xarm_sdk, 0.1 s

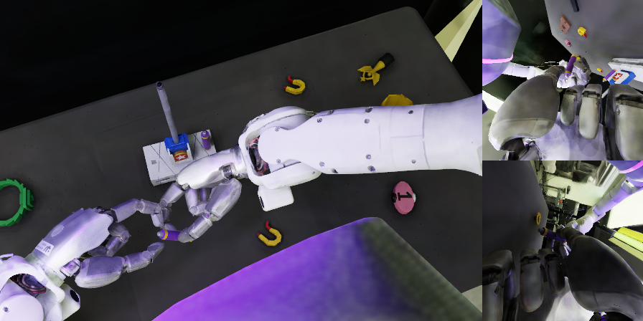R 355 66 142, -64 75 -17, -68 -45 58, 11, tips -26 -87 195, -22 -102 193, -14 -76 99, 6 -79 90, 22 -88 79. L 362 90 162, -22 -82 -53, 96 -29 4, 24, tips -44 80 195, -40 110 194, -18 73 100, 1 74 93, 22 80 85. Camera 187 29 789, 35 -14 -93, -37 -93 0
right.set_servo_cartesian([354.9, 66.0, 142.2, 106.7, 52.8, -125.9])
right.set_gripper_position(99)
right.move_thumb(-26.3, -86.6, 195.1)
right.move_index(-22.3, -102.4, 193.0)
right.move_middle(-13.6, -76.3, 99.5)
right.move_ring(5.9, -79.0, 90.2)
right.move_little(22.2, -87.8, 79.2)
left.set_servo_cartesian([362.0, 89.9, 162.3, 175.2, 57.6, 69.2])
left.set_gripper_position(209)
left.move_thumb(-43.5, 79.9, 195.2)
left.move_index(-40.1, 110.3, 194.5)
left.move_middle(-18.3, 73.3, 99.9)
left.move_ring(1.0, 74.2, 93.0)
left.move_little(21.6, 80.3, 85.3)

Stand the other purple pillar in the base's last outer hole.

right.set_servo_cartesian([354.8, 66.0, 142.0, 106.6, 52.7, -125.9])
right.set_gripper_position(0)
left.set_servo_cartesian([361.0, 86.8, 160.2, 175.0, 57.6, 69.1])
left.set_gripper_position(228)
left.move_thumb(-43.4, 80.2, 195.1)
left.move_index(-39.9, 109.8, 194.3)
left.move_ring(1.1, 74.1, 93.1)
